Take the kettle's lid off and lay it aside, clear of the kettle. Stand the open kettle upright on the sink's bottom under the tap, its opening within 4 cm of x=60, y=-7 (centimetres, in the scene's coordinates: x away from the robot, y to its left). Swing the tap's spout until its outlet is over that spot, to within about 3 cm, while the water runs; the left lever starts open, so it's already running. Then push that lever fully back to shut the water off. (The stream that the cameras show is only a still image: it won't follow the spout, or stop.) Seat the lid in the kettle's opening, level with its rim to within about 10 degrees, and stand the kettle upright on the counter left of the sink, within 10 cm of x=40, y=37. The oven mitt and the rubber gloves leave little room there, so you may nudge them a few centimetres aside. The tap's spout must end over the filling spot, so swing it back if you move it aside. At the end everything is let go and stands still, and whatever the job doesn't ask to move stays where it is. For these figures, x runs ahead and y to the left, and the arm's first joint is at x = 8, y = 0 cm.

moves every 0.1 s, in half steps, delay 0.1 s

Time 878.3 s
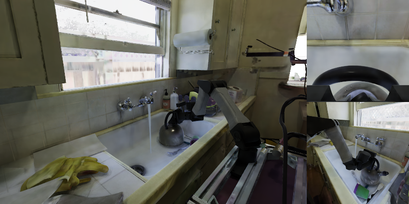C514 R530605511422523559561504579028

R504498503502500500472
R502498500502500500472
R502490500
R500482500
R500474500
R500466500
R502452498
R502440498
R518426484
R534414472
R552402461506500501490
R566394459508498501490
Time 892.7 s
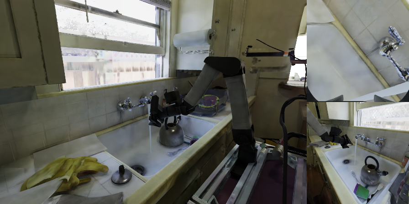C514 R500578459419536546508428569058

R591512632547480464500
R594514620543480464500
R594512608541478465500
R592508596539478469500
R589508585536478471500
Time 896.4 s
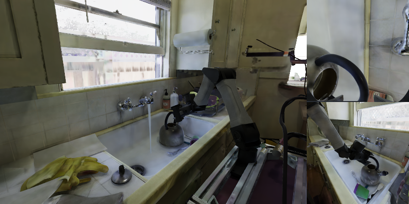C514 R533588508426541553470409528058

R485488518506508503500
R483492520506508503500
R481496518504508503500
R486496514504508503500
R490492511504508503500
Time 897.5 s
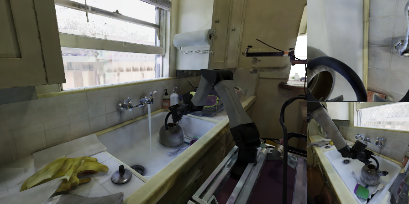C514 R530588511427540555471408527058

R501494504
R502498502
hold
hold
hold
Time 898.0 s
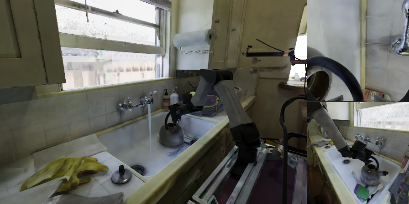C514 R530587511427538557472408526058

hold
R500502498498500500460
R500502498498500500460
R500502498500500500460
R500500498500500500477
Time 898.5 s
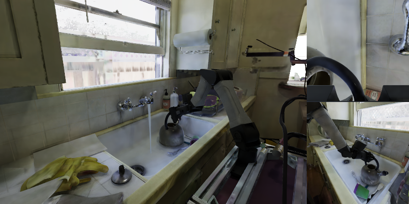C514 R530588511428539557473408528019

R498496500502498498482
R498496500502498498482
R500496500502498500482
R494472501
R488450502
R471438488500500498490
R455424474498502498490
R438426453498502500490
R428428439500502502490
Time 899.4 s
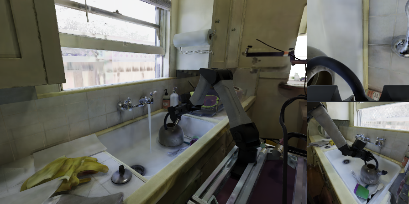C514 R526588508430544556470410532018

R429430433501504504490
R456430457505506507490
R461430462507508507490
R461430462509510507490
R454430453507512507490
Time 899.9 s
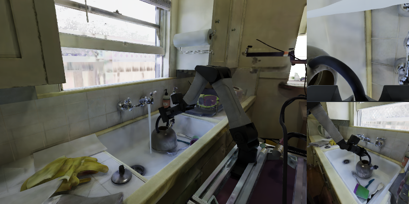C514 R514589496431549554467413537018

R462428466509508509490
R457436464509506511490
R460440468510504512490
R463442473512506512490
R463442475512504512490
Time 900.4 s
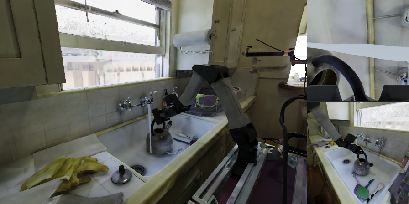C514 R506589486434551555467414540018

R467444477510504512490
R476444486510502512490
R481446493512502512490
R484448496512502512490
R482450496512502512490
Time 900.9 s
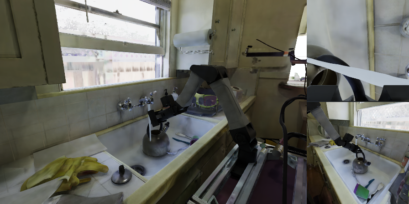C514 R502590483434551555467414540018

R481452493512502512490
R477454491512500512490
R477456491512500512490
R479456493512500512490
R482456499510500512490
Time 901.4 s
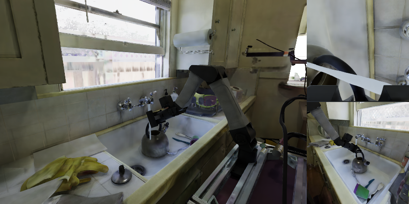C514 R500590480434551556468414540018

R486456502511500510490
R489454507513500510490
R489454507513500510490
R489454507513500510490
R491454507513500510490
R491456507511500510490
R491456509511500510490
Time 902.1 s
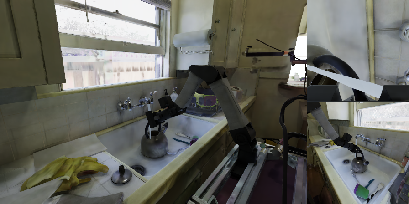C514 R500590480434551556468414540018

R491456509511500510490
R491458509511500510490
R493458509511500510490
R492458511509500509490
R492460511509500507490
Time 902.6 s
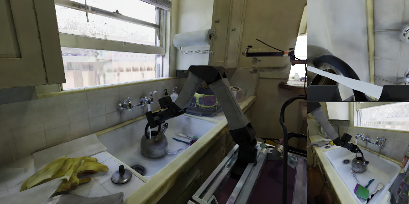C514 R499590479434550556468414539018

R494462511509500507490
R494468511507500507490
R497478510505500505490
R499490506
hold
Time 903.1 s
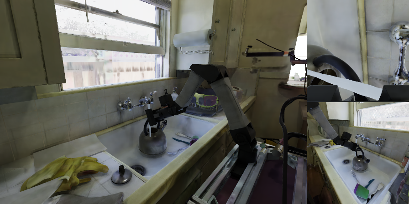C514 R498585480432545558472411536018

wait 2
R498512502
R498518500496500499490
R498524500
R498528500
R498534500494500499490
R498540500494500499490
R498546500494500499490
R498548500494500499490
R498550498492500499490
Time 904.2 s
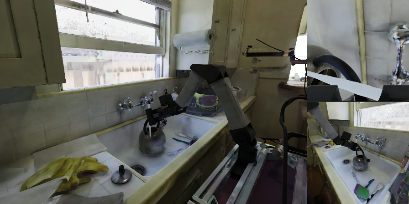C514 R498584480431543558473410535018

R498552498492500497490
R499556496490500497490
R501556496490500497490
R501556496490500497490
R501552496491498495490
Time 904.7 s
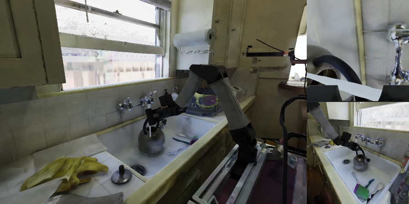C514 R498587480432544558473411536018

R501536494492498497490
R498514498
R498506498
R498506498
R498506498
R498506498
R498506498
R498506498
R500506498
R500506498
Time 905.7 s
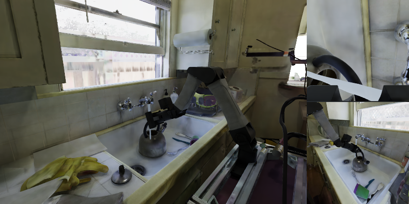C514 R498590480432546557472411537018

R500506498
R502504500
R502504500498500498537
R502504498498500498538
R502506498498500498534
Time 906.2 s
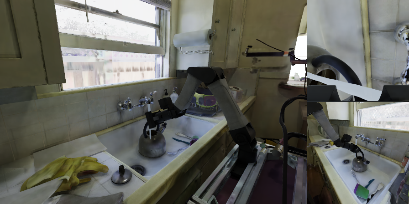C514 R496587481430542558475410535042

R511526491493502493512
R518540484488502488500
R518540486490502488500
R516536486491500489500
R516536486491500489500
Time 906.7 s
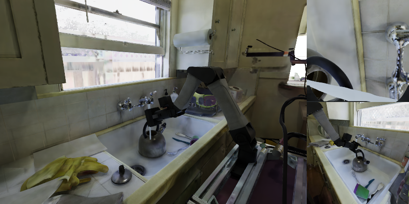C514 R496586482430540558476409534054

R516536486491500489500
R534518472491500489500
R548500460493500491500
R553472451492504499500
R545432456494508513500
R523420467492516529500
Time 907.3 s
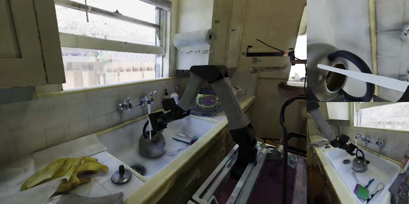C514 R505587473432547556473413541054

R510430469485522538500
R502450468476526541500
R503456466474530545500
R501450464475530547500
R500442468475532549500
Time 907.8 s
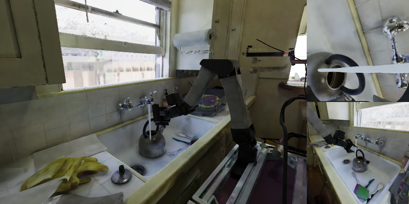C514 R507582466431543558494417555054

R500438472477534551500
R495436475477536551500
R489438476473536549460
R483440479471534548460
R478442485467534546460
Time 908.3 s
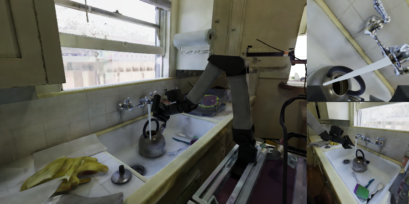C514 R505574460432536564527431568009

R471442488464534543480
R465438491464534541500
R463436489462532541500
R465438487462532541500
R470442486460532539500
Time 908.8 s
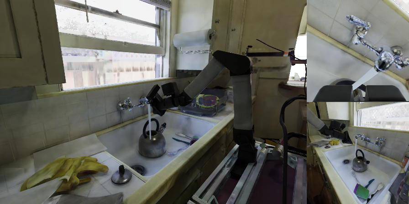C514 R499568458435536567550454573000

R470444484460532539500
R470444482460532539500
R470442482460532539500
R468440481462532539500
R474446484467528534500
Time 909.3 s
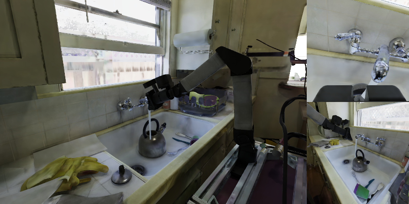C514 R492561456438539568568483571000

R480454485474524529500
R489468490481518520500
R497474494488514512500
R497474495495510507500
R496470499499508506500
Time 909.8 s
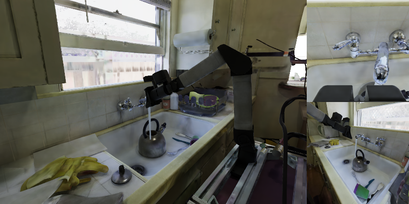C514 R490559454440542569575498566000

R494466501501506506500
R492464501503506508500
R494470501503504506500
R498480500
R502484500
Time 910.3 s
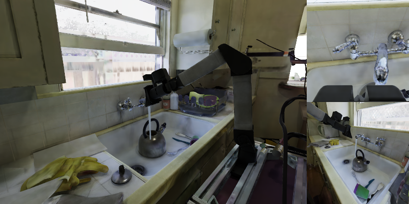C514 R489557454441541570576500564000

R502486500
R500490500
R498494500
hold
hold
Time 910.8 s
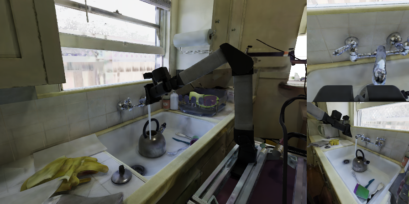C514 R490555454441540571577500564000

hold
R483504518
R467504536
R452506556
R449532563497498495500
R482556556493498489500
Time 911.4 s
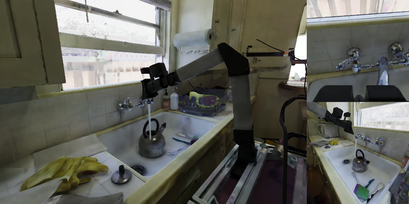C514 R481548461440533573577502563000

R513564548492498487500
R535560537492496487500
R538552534493492489500
R539550528493490489500
R541550524495490489500
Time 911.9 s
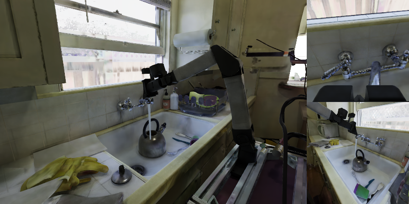C514 R486550469442536573579503562000

R543548522495490489500
R551544527497492490500
R554536536499496492500
R555538540499498490500
R544538532499498490500
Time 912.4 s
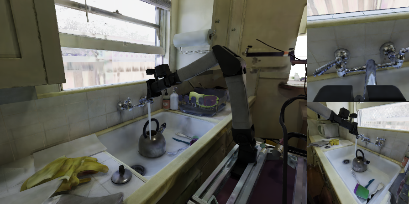C514 R493551474440537571578503563000

R529540520499496492500
R498540488499494492500
R471540462499494492500
R446540450499488492500
R429542446499484494500
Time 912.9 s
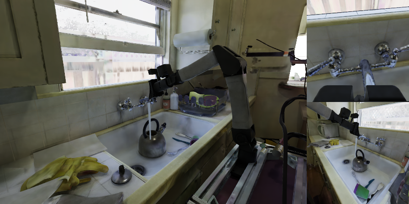C514 R489551470438537569575502566000

R428544453499484494500
R430546478499482494500
R434548493499482494500
R442548498499480494500
R449546493499480494500
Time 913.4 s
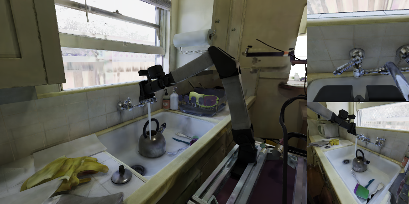C514 R477552465433537564570502572000

R453546487499478494500
R463544489499480494500
R467546489497480492500
R469546494499482492500
R467548491497482492500
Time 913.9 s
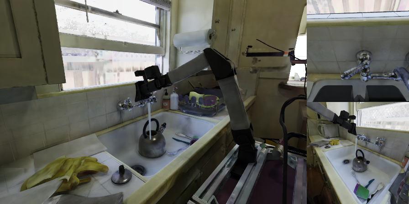C514 R472552464429536560565502576000

R469552490497482492500
R469554488497482490500
R469556488497482490500
R475554490497484490500
R483554492495486489500
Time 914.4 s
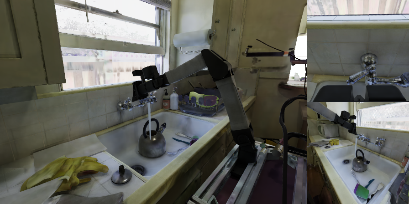C514 R469552463426535558562502578000

R489554492495488489500
R489554492495490489500
R491554495495490489500
R491554495495490489500
R493550495497492492500
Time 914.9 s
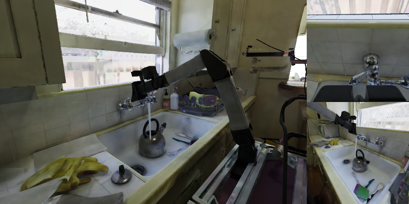C514 R468556463425538555560502580000

R497534495499494494500
R500512498
hold
hold
hold
